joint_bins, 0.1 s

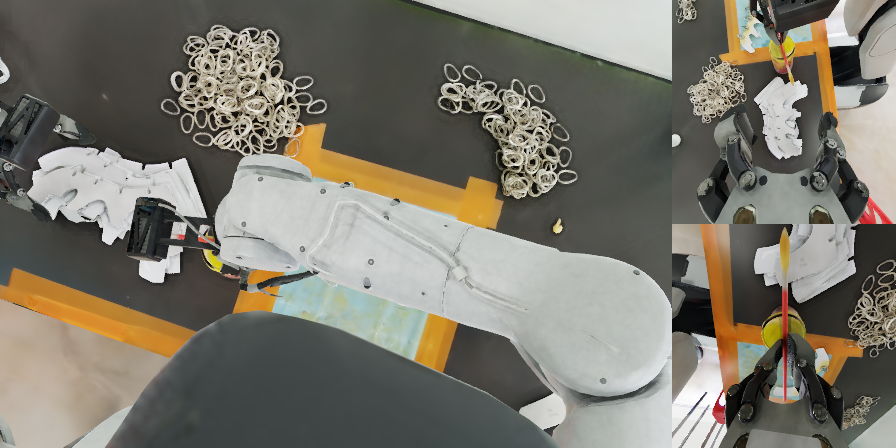R joints 0 -100 -23 -79 -9 -11 52, 263 188 100, -9 29 -95, 97 26 -1, 5. L joints -8 4 31 -94 96 -57 52, 254 375 186, -2 -74 -67, -100 3 0, 90. Camera 181 7 1038, 16 7 -98, 38 -92 0

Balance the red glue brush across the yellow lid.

128 128 128 128 128 128 128 0 128 128 128 128 128 128 128 190
